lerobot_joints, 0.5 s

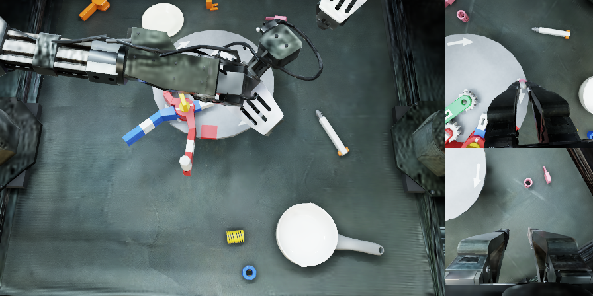R joints -36 -15 24 1 66 0, 185 -201 199, 15 21 -97, 83 -56 0, 24. L joints -4 24 -16 22 61 -52, 33 -78 162, 30 -38 -88, -77 -64 2, 7. Camera -263 -23 776, 33 1 -95, 2 -100 0
{"right_j1.pos": -35.9, "right_j2.pos": -15.1, "right_j3.pos": 23.9, "right_j4.pos": 0.7, "right_j5.pos": 65.7, "right_j6.pos": -0.5, "right_grip.pos": 37, "left_j1.pos": -3.9, "left_j2.pos": 24.2, "left_j3.pos": -15.6, "left_j4.pos": 21.9, "left_j5.pos": 61.1, "left_j6.pos": -51.5, "left_grip.pos": 11}

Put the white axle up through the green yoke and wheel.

{"right_j1.pos": -35.9, "right_j2.pos": -15.1, "right_j3.pos": 23.9, "right_j4.pos": 0.7, "right_j5.pos": 65.7, "right_j6.pos": -0.5, "right_grip.pos": 39, "left_j1.pos": -1.8, "left_j2.pos": 24.4, "left_j3.pos": -11.6, "left_j4.pos": 26.8, "left_j5.pos": 61.1, "left_j6.pos": -61.5, "left_grip.pos": 0}
